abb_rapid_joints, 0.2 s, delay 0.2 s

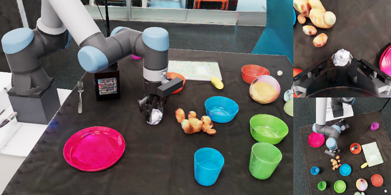R joints -209 -66 112 -137 -90 9, 542 -148 31, 0 0 -100, -62 -78 0, 47. Camera 616 -866 601, -12 81 -57, 99 14 0
MoveAbsJ [-209.1,-65.5,112.1,-136.6,-90.0,9.3], vmax, fine, tool0;
g_MoveTo 47.1;

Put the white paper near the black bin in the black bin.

MoveAbsJ [-209.0,-67.9,111.2,-132.9,-90.0,9.3], vmax, fine, tool0;
g_MoveTo 6.8;
